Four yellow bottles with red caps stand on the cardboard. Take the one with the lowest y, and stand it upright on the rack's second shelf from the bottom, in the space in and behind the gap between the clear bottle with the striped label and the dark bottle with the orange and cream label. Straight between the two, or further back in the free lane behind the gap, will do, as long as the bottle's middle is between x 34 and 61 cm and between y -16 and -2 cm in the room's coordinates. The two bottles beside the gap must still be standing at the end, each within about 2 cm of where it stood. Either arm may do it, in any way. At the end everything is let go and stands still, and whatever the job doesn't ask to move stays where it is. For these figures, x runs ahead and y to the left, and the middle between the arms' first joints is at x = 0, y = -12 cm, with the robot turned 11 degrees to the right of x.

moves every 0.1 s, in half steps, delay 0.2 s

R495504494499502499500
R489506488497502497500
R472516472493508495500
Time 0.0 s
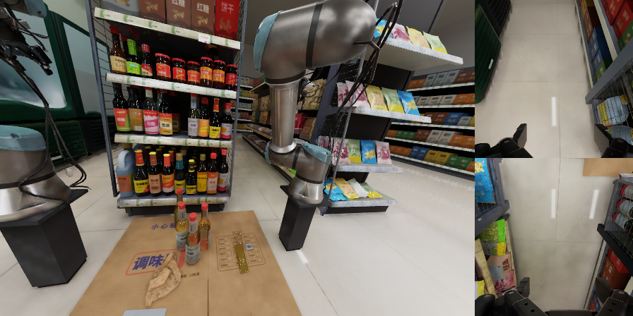C518 R579482482488587547403499476088 L274484413490588546598501520088

R457524456489512491500
R436538433486518488500
R422548414484524485500
R414556400482528484500
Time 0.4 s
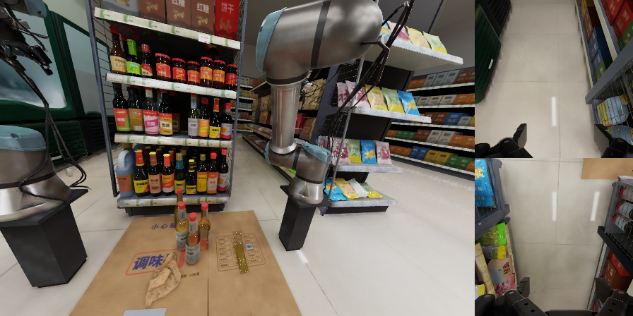C518 R575484478492589544402501480088 L274484413490588546598501520088

R409560391484532482500
R409564388487532482500
R410566390489532483500
R413568390495530483500
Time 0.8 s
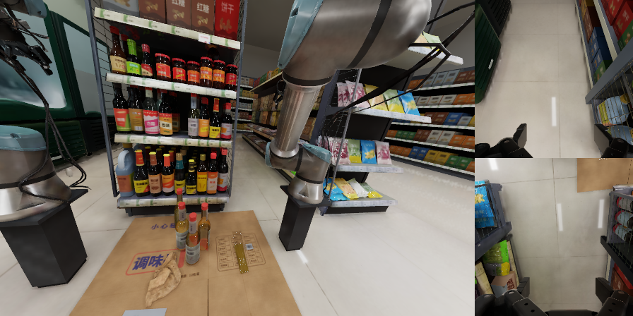C518 R564491466503593538401506491088 L274484413490588546598501520088

R416570393498530483500
R417574394501528483500
R417576394504526483500
R418582396506524483500
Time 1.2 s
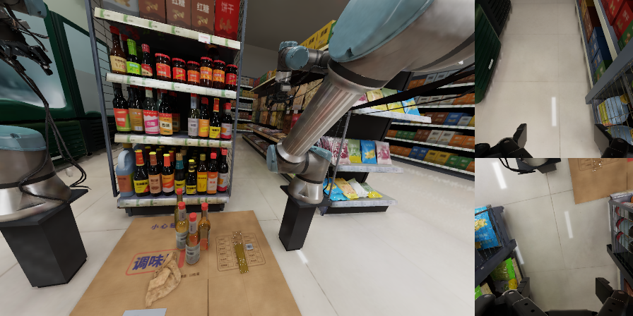C518 R552500451515593534401514505088 L274484413490588546598501520088

R420584394508522482500
R424586393512518481500
R426588392515516481500
R431592389519514480500
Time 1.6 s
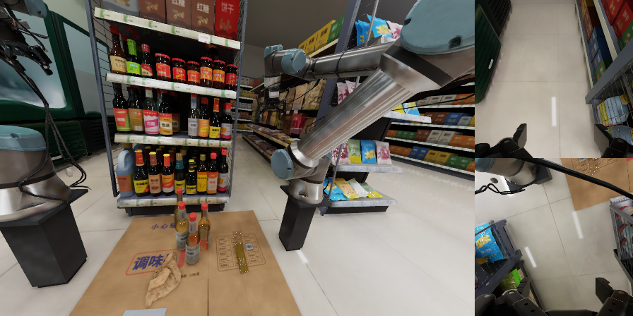C518 R543509440524591534403520514088 L274484413490588546598501520088

R434594387524512478500
R441596386529508479500
R446596384532506479500
R456596383538500479500
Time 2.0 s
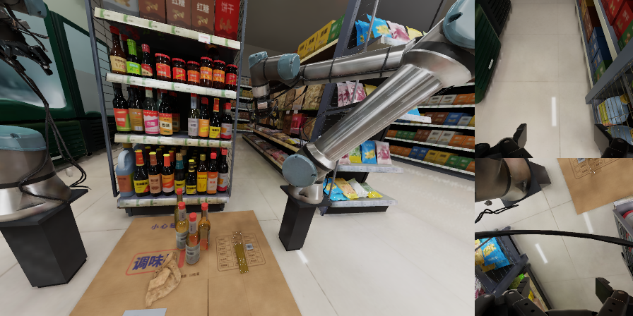C518 R534521425535585540406527522088 L274484413490588546598501520088

R460598382542498481500
R468598385549494482500
R474598386553490487500
R482598392558484490500
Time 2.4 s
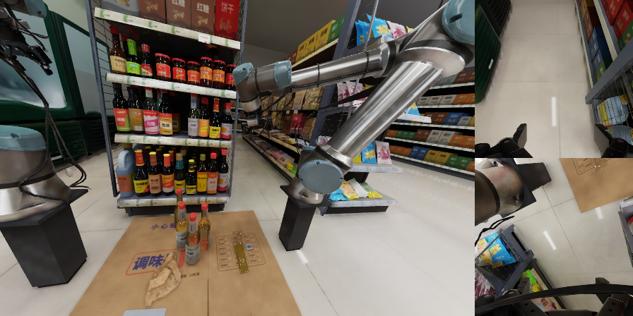C518 R529533411541574553409531527088 L274484413490588546598501520088

R486598396563478494500
R490598403567472499500
R491598408568466503500
R491598416568460509500
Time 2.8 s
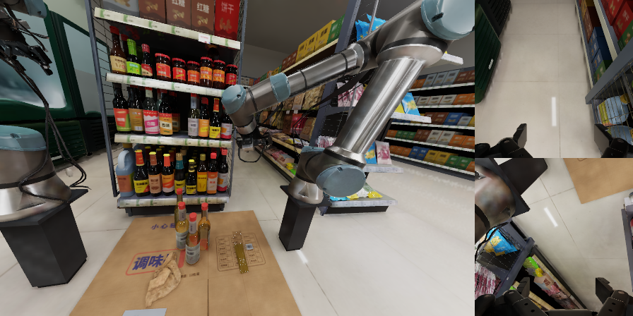C518 R527543400540559570408528528088 L274484413490588546598501520088

R489598423566454513500
R486600431564446517500
R480602437563440521500
R471606442557434524500
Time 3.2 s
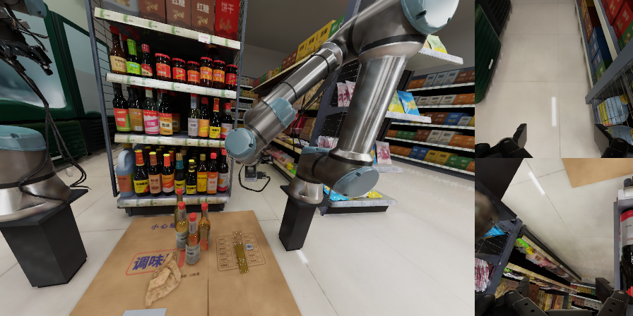C518 R525555390525537589404518519088 L274484413490588546598501520088

R463610447550428525500
R453616451541422525500
R446622452534418523500
R434628452526416520500
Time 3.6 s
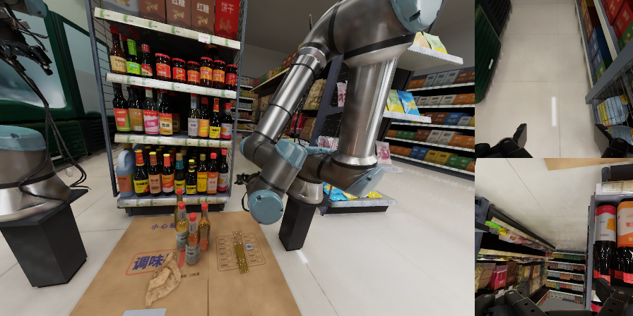C518 R521570383492513599401506491088 L274484413490588546598501520088

R429634451520414516500
R422636447514414512492
R416638444508414509492
R414634438504414504488
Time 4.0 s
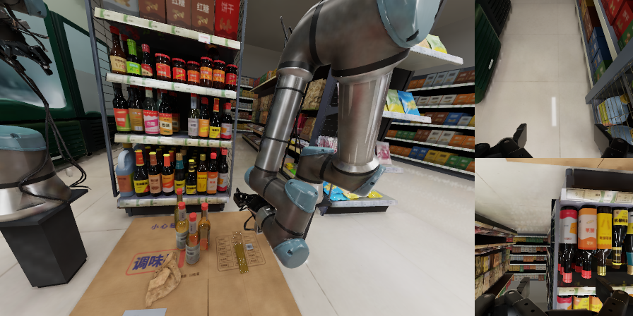C518 R512585377457502590410501457088 L274484413490588546598501520088

R411632432500416503488
R415618428499420499487
R418606426499424499492
R431582430499436499489
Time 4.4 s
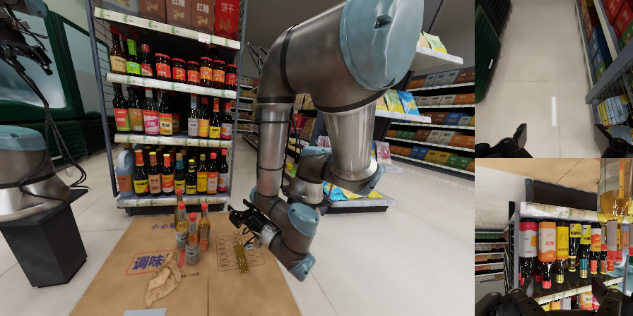C518 R501600370429500570430500429077 L274484413490588546598501520088

R439564436500444500492
R454544450500458500489
R468528462501470501492
R480516475500482500493
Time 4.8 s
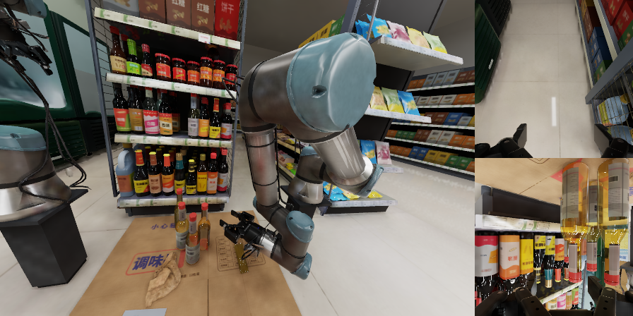C518 R493609362414500551449500414069 L274484413490588546598501520088

R489510485500490500500
R495506494
R497504497
hold
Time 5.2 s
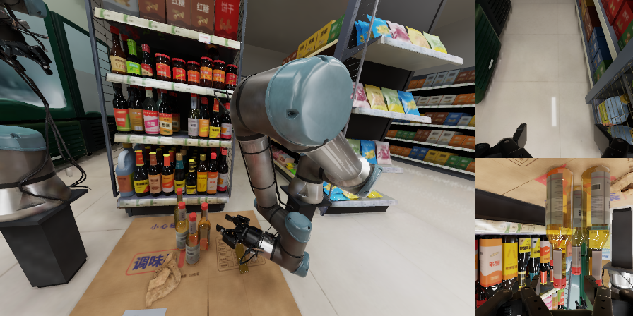C518 R491610359411500546454500411063 L274484413490588546598501520088

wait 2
R491502505
R484502509
R464502520500500500493
R445504529500500500493
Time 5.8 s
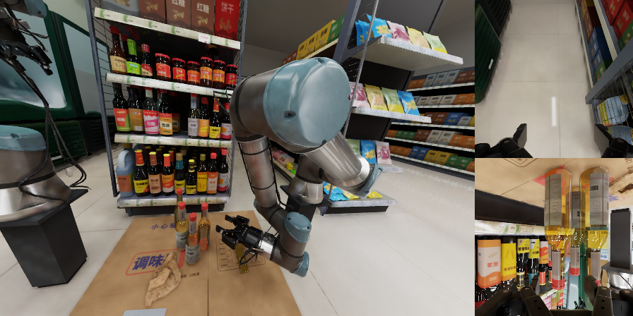C518 R490611360411500545455500411063 L274484413490588546598501520088

R426504538500500500489
R415504543500500500489
R412504546500500500493
R412502546
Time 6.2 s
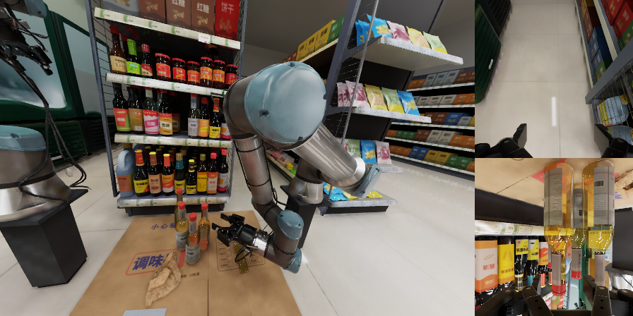C518 R484611363411500545455500411056 L274484413490588546598501520088

R420500540
R429498535
R446498527
R461498519
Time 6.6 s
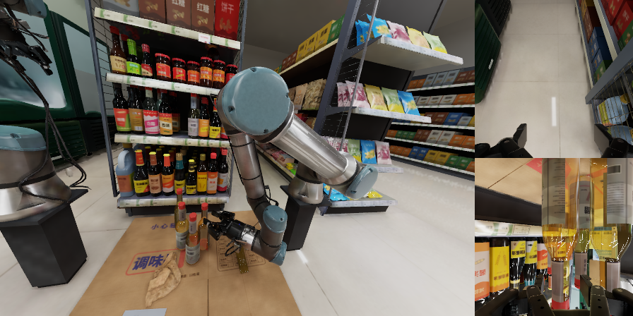C518 R473612369411501545455500411053 L274484413490588546598501520088

R474498513
R484496506
R491496502
R496496501
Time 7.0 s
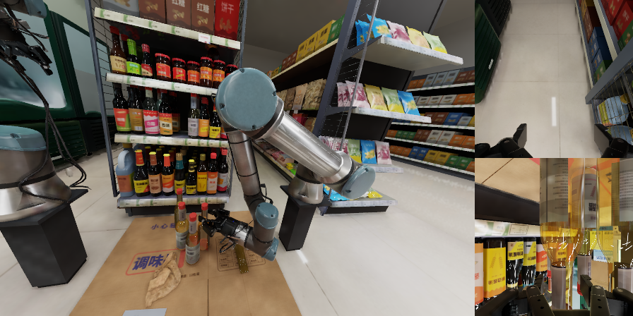C518 R469612370411501545455500411053 L274484413490588546598501520088

R497496500
hold
hold
hold
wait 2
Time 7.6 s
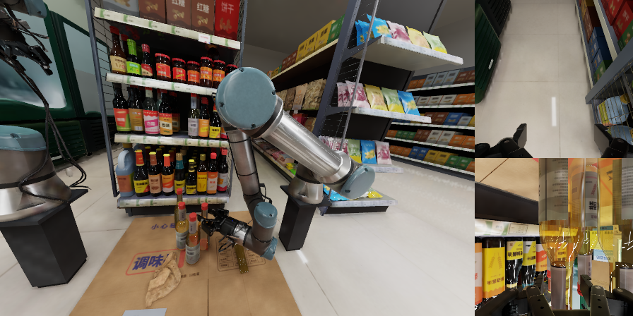C518 R469612371411500545455500411053 L274484413490588546598501520088

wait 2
R500502500500500500460
R500502500500500500460
R500502500500500500460
hold
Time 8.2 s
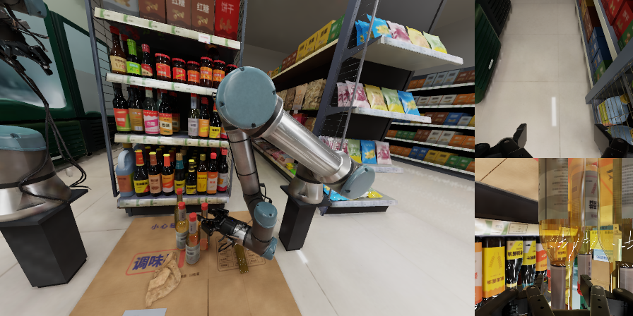C518 R468611371411500545455500411049 L274484413490588546598501520088

R501502501500500500460
R501502501500500500471
R501502501500500500471
R501502501500500500471
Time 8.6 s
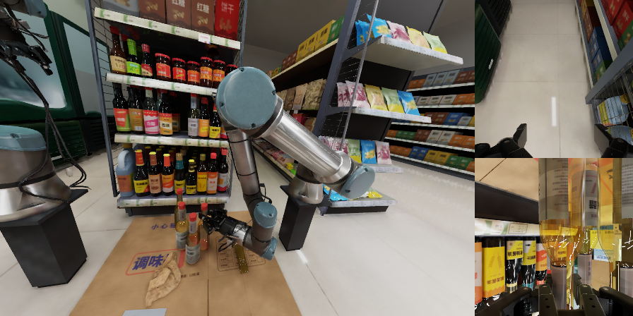C518 R468611371411500545455500411029 L274484413490588546598501520088

R500502500
R501500499
R501500499
hold
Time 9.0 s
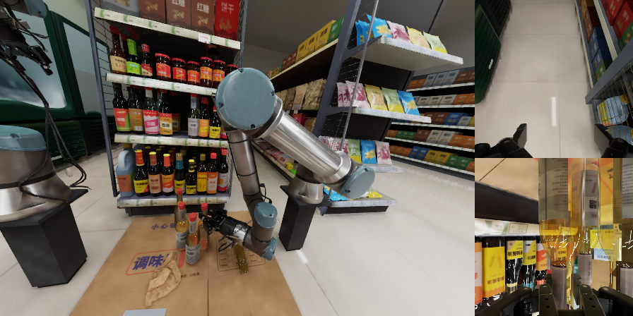C518 R468611371411500545455499411029 L274484413490588546598501520088

R501494499
R500488500
R500466500
R500446500
R497412500
R497390500
R497358500
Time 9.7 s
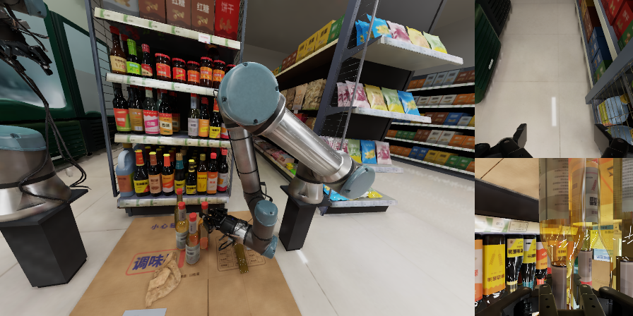C518 R469606371411500545455500411029 L274484413490588546598501520088

R497336500500502500490
R496318501500508500490
R494306503500512500490
R493300504501518501490
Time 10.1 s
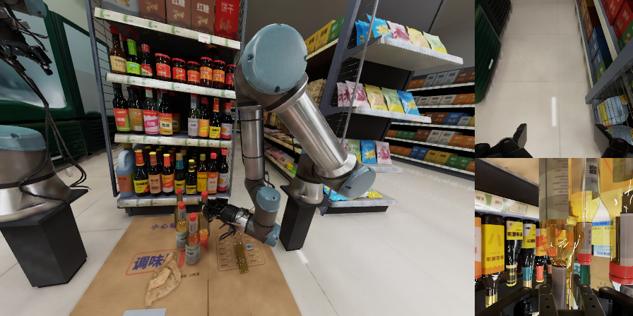C518 R468591371411500546454500411029 L274484413490588546598501520088

R490296507501522501490
R484294506500528503490
R480294508500534503490
R473296512499538501490
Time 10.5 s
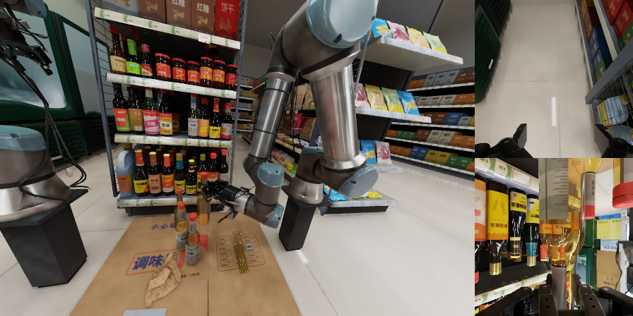C518 R466565371416500554446501416029 L274484413490588546598501520088

R468296513499542501490
R460300518499546501490
R454304521499550501490
R444310527500554500490
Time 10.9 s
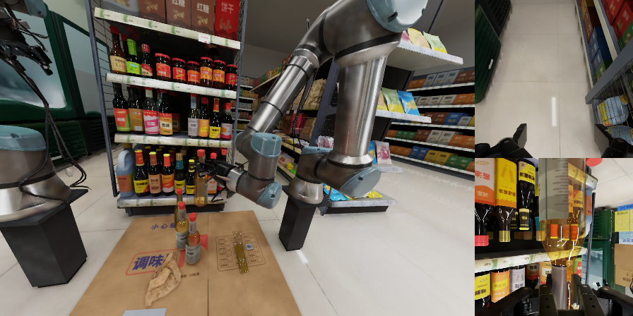C518 R462542373426500568433500426029 L274484413490588546598501520088

R435316532500556500490
R423326540501556501490
R413338550501556501490
R402352568500554500490
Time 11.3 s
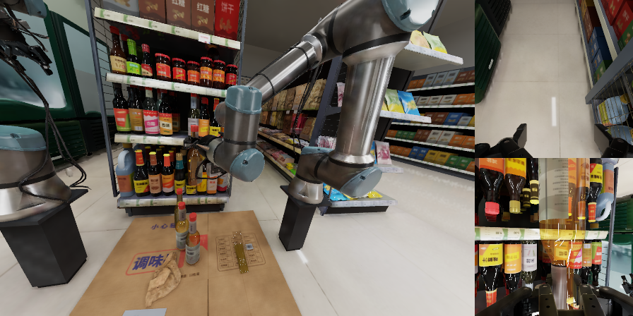C518 R454520377443500582418500443029 L274484413490588546598501520088

R393364582500550500490
R392386598499538501490
R395402610499528501490
R413426609499518501490
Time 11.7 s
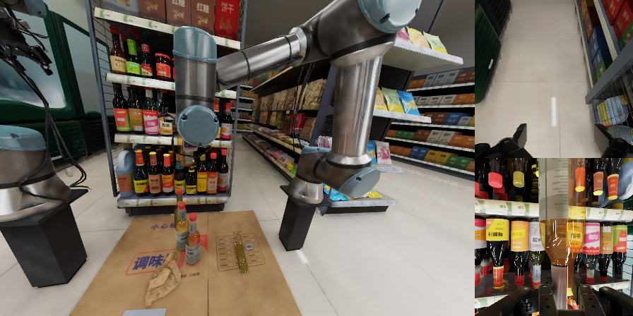C518 R441504386461500592408501461029 L274484413490588546598501520088

R427442604500510500490
R449460584
R466472566
R480482543
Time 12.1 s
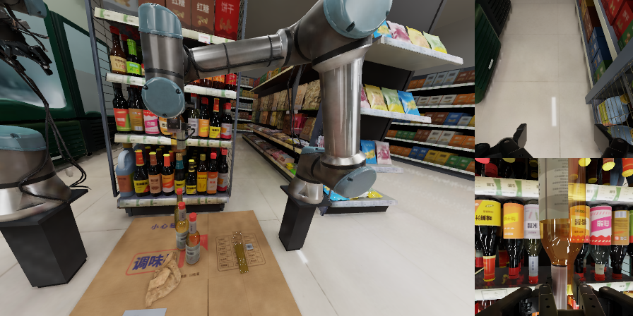C518 R432497398466500594406500466029 L274484413490588546598501520088

R489488526
R494492514
R498494507
R498494504
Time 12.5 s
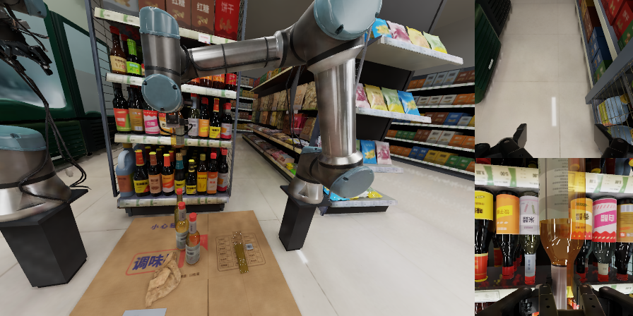C518 R430495402467500594406501467029 L274484413490588546598501520088

R500496503
R501496501
hold
hold
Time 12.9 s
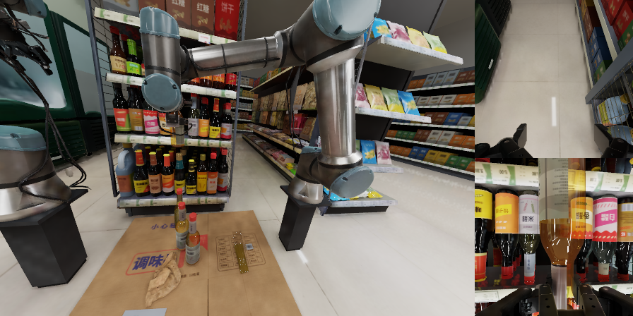C518 R430495402467500594406501467029 L274484413490588546598501520088

hold
hold
hold
hold
hold
